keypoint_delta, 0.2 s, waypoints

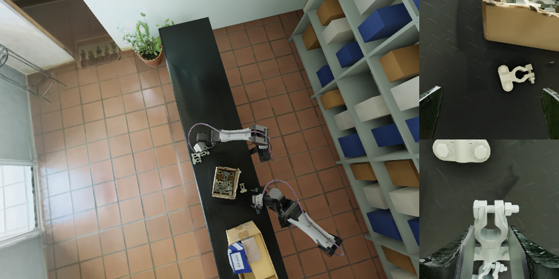R 10 1270 201, -22 97 -13, -53 -1 85, 28. L 256 1150 -151, -82 57 -1, -1 1 100, 87. Camera 1331, 0 98 18, 100 0 0

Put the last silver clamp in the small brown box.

R505480500488500524518500476 L500500500500500500500500500
